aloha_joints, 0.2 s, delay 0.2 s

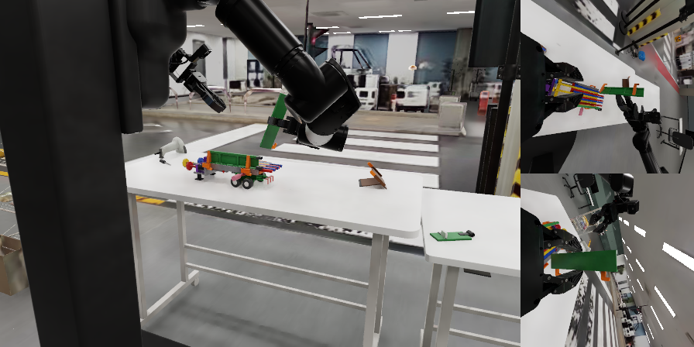R joints -7 -45 28 -87 -56 -11 36, 510 -176 231, 64 77 0, 74 -62 -26, 45. L joints -37 30 -32 -109 -4 55 -71, 495 42 274, 16 -70 -70, -98 -19 -4, 29. Camera -728 -628 412, 89 37 -27, 39 -92 0
[-0.641, 0.518, -0.552, -1.911, -0.069, 0.959, -1.237, 0.28, -0.118, -0.781, 0.485, -1.513, -0.976, -0.194, 0.632, 0.45]

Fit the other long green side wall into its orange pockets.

[-0.640, 0.518, -0.552, -1.911, -0.069, 0.959, -1.237, 0.30, 0.015, -0.590, 0.445, -1.677, -1.244, -0.092, 0.388, 0.00]
